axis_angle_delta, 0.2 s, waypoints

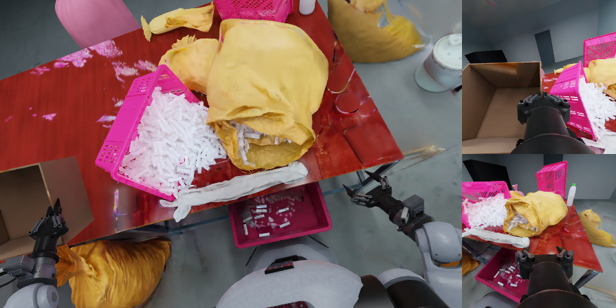R 304 -316 152, 79 25 -56, 29 -96 -3, 90. L 426 614 416, 94 11 -32, 3 -97 -25, 6. Camera 158 -30 1056, 37 12 -92, -22 -95 -21

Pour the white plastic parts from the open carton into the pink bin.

left position: 2.2 1.4 -2.1; rotation: -0.26 0.95 0.17 0.5; gripper: 0.0
